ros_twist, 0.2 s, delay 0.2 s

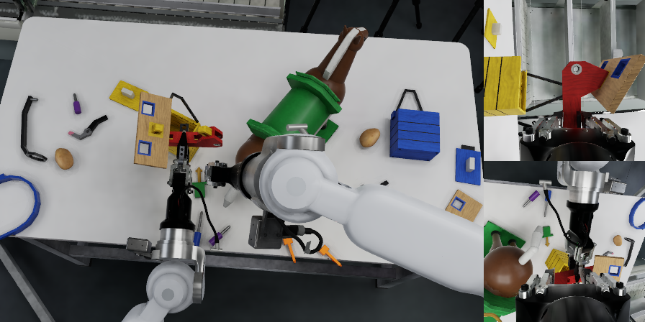R 461 13 279, 34 39 -85, -10 92 38, 37. L 564 91 184, 100 0 9, -9 -3 100, 26. Camera 184 -41 1081, 35 1 -94, 4 -100 0

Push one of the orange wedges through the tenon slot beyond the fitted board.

right_twist: {linear: {x: -0.078, y: -0.107, z: -0.067}, angular: {x: -0.30, y: -0.08, z: 0.10}}
right_gripper: {position: 0.037}
left_twist: {linear: {x: 0.000, y: 0.000, z: 0.000}, angular: {x: 0.00, y: 0.00, z: 0.00}}
left_gripper: {position: 0.000}
